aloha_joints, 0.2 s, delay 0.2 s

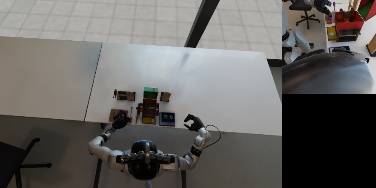R joints 1 -43 -40 -9 -8 21 62, 238 -276 181, 11 86 -49, 99 -13 -2, 13, tips -29 72 132, -27 89 124, -56 38 53. L joints -32 58 -81 16 71 30 55, 307 162 49, 70 -5 -71, 10 -98 17, 16, tips 28 71 127, 28 94 123, 58 42 50. Camera 26 15 1137, 40 1 -92, 3 -100 0
[-0.561, 1.020, -1.411, 0.276, 1.243, 0.530, 0.962, 0.16, 0.028, 0.071, 0.127, 0.028, 0.094, 0.123, 0.058, 0.042, 0.050, 0.015, -0.745, -0.691, -0.165, -0.140, 0.366, 1.089, 0.14, -0.029, 0.072, 0.132, -0.027, 0.089, 0.124, -0.056, 0.038, 0.053]

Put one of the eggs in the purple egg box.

[-0.574, 0.991, -1.408, 0.323, 1.236, 0.514, 0.978, 0.00, 0.028, 0.071, 0.127, 0.029, 0.094, 0.123, 0.058, 0.042, 0.050, 0.015, -0.745, -0.691, -0.165, -0.140, 0.366, 1.089, 0.21, -0.029, 0.072, 0.132, -0.026, 0.089, 0.124, -0.056, 0.039, 0.053]
